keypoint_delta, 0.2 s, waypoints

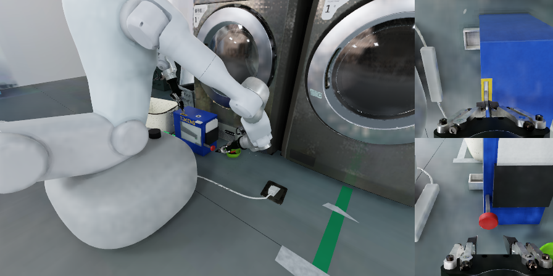R 64 634 992, -63 57 52, 64 0 77, 40. L -153 452 1168, 32 91 -27, 64 0 77, 4. Camera 728, 0 49 87, 100 0 0

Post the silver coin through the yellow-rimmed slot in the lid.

R499501500496499495502499503 L500503501496501498502501505
